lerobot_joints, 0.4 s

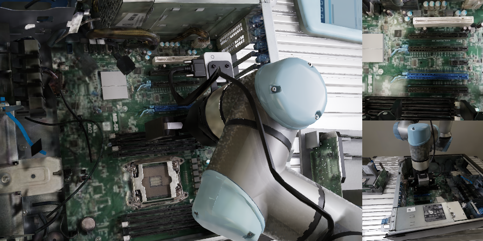R joints 61 -83 133 -139 -87 -213, 417 -64 34, 0 6 -100, 7 -100 -6, 86. Camera 320 195 745, 15 -34 -93, -6 -94 34
{"j1.pos": 61.0, "j2.pos": -83.3, "j3.pos": 133.2, "j4.pos": -138.5, "j5.pos": -86.9, "j6.pos": -212.9, "grip.pos": 99}

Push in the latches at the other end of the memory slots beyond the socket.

{"j1.pos": 62.9, "j2.pos": -85.7, "j3.pos": 132.5, "j4.pos": -135.8, "j5.pos": -88.1, "j6.pos": -210.9, "grip.pos": 100}
